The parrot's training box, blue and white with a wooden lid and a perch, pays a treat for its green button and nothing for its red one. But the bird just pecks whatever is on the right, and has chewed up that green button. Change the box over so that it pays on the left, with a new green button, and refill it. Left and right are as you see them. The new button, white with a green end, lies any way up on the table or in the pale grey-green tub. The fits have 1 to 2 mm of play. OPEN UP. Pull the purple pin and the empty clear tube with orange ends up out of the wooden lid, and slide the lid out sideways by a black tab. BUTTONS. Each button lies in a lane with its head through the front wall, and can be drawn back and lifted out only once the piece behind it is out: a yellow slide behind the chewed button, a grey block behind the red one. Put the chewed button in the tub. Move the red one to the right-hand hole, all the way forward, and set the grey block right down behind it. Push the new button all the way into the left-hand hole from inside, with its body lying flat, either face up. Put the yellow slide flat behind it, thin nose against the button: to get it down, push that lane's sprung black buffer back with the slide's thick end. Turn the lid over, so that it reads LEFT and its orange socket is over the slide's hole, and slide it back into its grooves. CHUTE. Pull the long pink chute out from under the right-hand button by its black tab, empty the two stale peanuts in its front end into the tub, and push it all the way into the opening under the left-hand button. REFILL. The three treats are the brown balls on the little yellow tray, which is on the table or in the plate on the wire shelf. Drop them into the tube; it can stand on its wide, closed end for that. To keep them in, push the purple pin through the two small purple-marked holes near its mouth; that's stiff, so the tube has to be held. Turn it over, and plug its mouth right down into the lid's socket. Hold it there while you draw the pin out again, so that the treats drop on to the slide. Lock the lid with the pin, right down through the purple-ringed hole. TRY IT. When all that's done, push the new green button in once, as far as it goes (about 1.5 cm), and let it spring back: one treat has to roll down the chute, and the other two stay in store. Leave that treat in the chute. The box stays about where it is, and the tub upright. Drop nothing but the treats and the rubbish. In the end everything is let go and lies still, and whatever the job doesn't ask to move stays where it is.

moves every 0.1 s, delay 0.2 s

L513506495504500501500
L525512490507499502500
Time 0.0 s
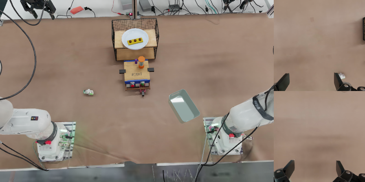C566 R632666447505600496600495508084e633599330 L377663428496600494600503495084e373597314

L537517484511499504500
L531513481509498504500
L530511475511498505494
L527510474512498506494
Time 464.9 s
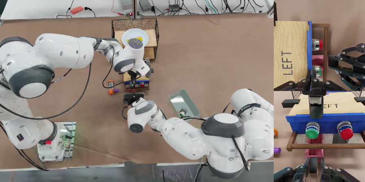C566 R493760360496562578600501504024e571642264 L492739373494600496508497400000e411610321

R497500500 L499508500
R498500501 L499508500
L499508500
L499508500
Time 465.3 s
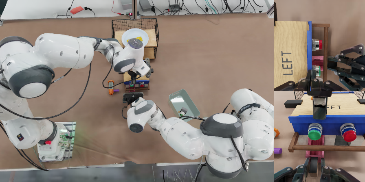C566 R492760361495562579600500506024e570643264 L492739373495600496508497400000e411610321

L499508500
L499508500
L499508500
R500499501500500500527 L498493500
R500499501500500500527 L498478500500499501500
R500499501500500500526 L497464500
R501500500500500500514 L497463500
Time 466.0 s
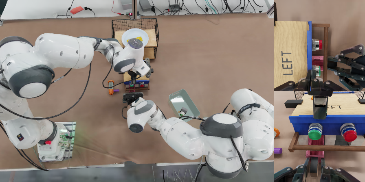C566 R491760361495561579600500506030e570643264 L492739373495600496508497400000e411609320

R501500498 L494456499498491501514
R500501495 L491453498496483501508
R500501494 L483454498494475502516
R500501495 L477457498493471502500
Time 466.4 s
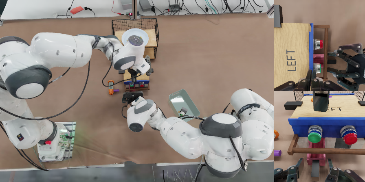C566 R491760362496561579600499506051e570643264 L492733373494600496511497401006e409608319

R501501495 L471464497493470502515
R501501495 L467470496493470502509
R501501496 L463476494493469502515
R502500497 L459480491492469502509
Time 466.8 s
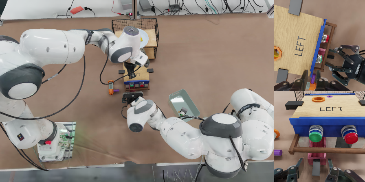C566 R491760362495561579600499507051e570643264 L487725375495599490535493406020e405605318

R502500499 L458482489492469503516
R502500500 L458483488492470504509
R502500500 L459485488492470504516
R502500500 L460486488492470504509
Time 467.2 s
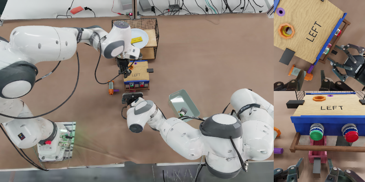C566 R491760361495561579600499507051e570643264 L477724376496598483559489420036e401603317

R502500500 L461490488492470505516
R502500500 L462493488492470505509
R502500500 L466499488491470505510
R502500500 L470503487491470506500
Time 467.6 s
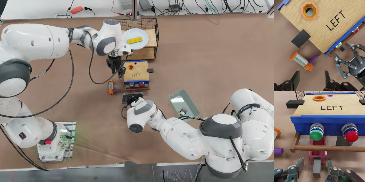C566 R491760361495561579600500507051e570643264 L466725376497597476579488440052e397602317

R502500500 L477509487491471506500
R502500500 L483513488491471507500
R502490488 L491514490492474507500
R502480476 L496516492492476506500
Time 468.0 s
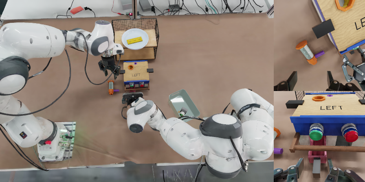C566 R491760361495561579600500507051e571643264 L457729375498595469593490465059e395601318

R503471465 L500516494493478506500
R505473470 L503510496494484504500
R507465474 L504510498495484504500
R508460481 L505510499495483504500
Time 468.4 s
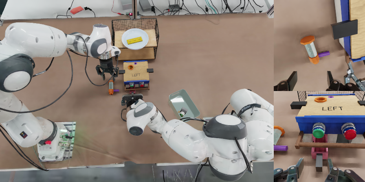C566 R490757356494561579600500507051e573640263 L454736373499593463599495485059e397603321

R507453484 L505512500494481505500
R506463489 L506507501495485504500
R506461496 L507514502497489502500
R506459503 L509522503498492501500
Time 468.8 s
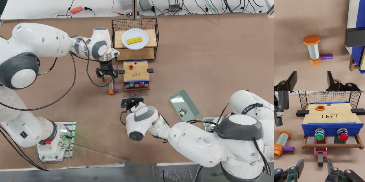C566 R491747349494561579600502506051e579633261 L453741372500591459600499498059e399605324

R506453509 L509529503498494500500
R505463507 L508522501498495500500
R505469515494499497490 L509512501498496500500
R505474524489499497490 L511500501498497499500
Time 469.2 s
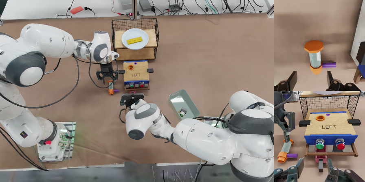C566 R491736350494561579600502505051e584625263 L452749372500591458600502503059e402608327

R504477528488499497490 L513492501498497498500
R502484537486499498489 L513490501498497498500
R499490540484499499490 L512490500498497498500
R497496533486499499490 L509491498498498498500
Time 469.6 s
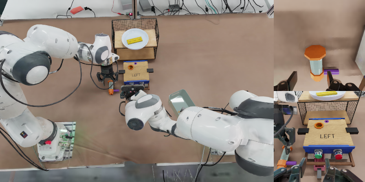C566 R492728357496566575600501504041e586619271 L452753373499591458600502504059e404610329

R495501530493499499500 L505493497
R491502525499498500500 L502495497
R488503521504498500500 L499497498
R487504519506498499500 L498498499
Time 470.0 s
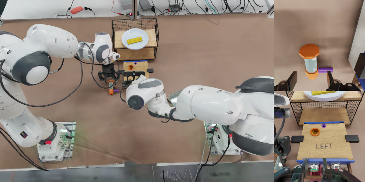C566 R494727370498574567600500503031e585614282 L455751373502590457600500506059e404610329

R487506519506498499500 L498498499
R487506520506498499500 L499499499
R486506520505498499500
R486505519504498499500
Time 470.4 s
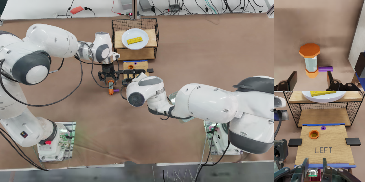C566 R494728373498573568600500503031e583615283 L455751373502590456600500506059e403610329

R486505517503498500500
R486505516503498500500
R486504515503498499500
R486503512503498499500
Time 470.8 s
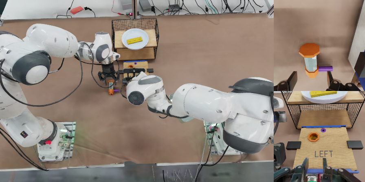C566 R494730377498573569600500503031e581617283 L455751373502590456600500506059e403610329

R486502510503498499500
R486501508503498499500
R486500507503498499500
R487500507503498499500
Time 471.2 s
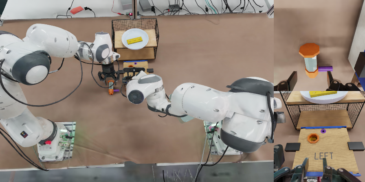C566 R494731378498572569600500503031e580618284 L455751373502590456600500506059e403610329

R489501507502498499500
R492501506
R496501503 L498500499
L498500499
